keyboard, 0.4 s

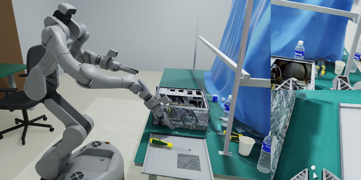R 232 658 1136, 63 77 -7, -11 0 -99, 17. L -1 347 1289, 94 25 -24, -21 -16 -97, 58. Base. Camera 703, 0 34 94, 100 0 0

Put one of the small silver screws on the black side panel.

R> d9 f8 s1 L> z2
